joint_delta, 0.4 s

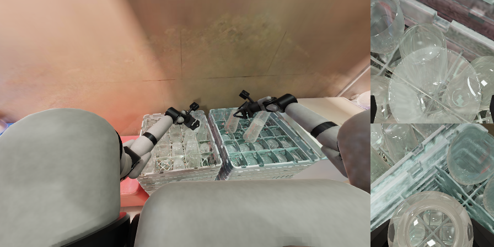R joints -22 51 -16 -93 20 29 -52, 605 -264 945, 42 56 -72, 79 -61 -1, 58. L joints -21 15 -32 -88 6 42 -28, 611 -3 868, 44 -55 -71, -78 -62 0, 89. Torso joints 688. Base. Camera 64 61 1410, 70 -1 -71, -2 -100 0

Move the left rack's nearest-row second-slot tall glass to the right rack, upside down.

R502500500500500498500458 L499474500546481473500501 B500500500
